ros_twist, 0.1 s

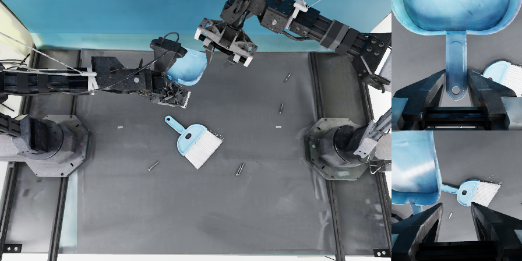R 195 -44 216, -18 23 -96, -44 -89 -13, 34. L 130 94 150, 28 -14 -95, -34 -94 3, 23. Camera -159 14 815, 26 -1 -96, 1 -100 1

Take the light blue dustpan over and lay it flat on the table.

right_twist: {linear: {x: -0.073, y: -0.173, z: 0.034}, angular: {x: 0.00, y: 0.00, z: 0.00}}
right_gripper: {position: 0.035}
left_twist: {linear: {x: 0.006, y: 0.064, z: -0.005}, angular: {x: 0.02, y: 0.03, z: 0.12}}
left_gripper: {position: 0.000}
